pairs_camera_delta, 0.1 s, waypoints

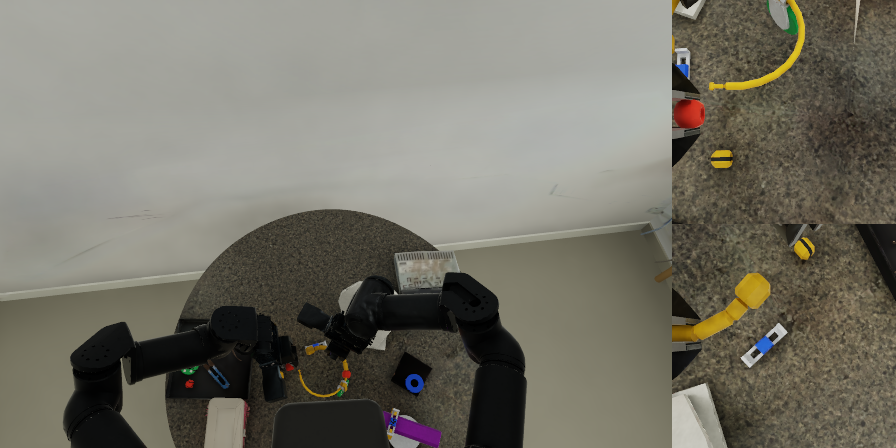R -4 339 1278, -19 45 87, 45 -75 49, 12. L -125 364 1248, 21 51 83, -96 27 8, 21. Camera 1388, 1 -48 -88

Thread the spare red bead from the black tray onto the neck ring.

R: position x=+1 y=+0 z=+1 rotation rx=-0.1 ry=+0.0 rz=+0.0 grip=-12 | L: position x=+8 y=-5 z=+1 rotation rx=-0.7 ry=-0.6 rz=+0.6 grip=-4
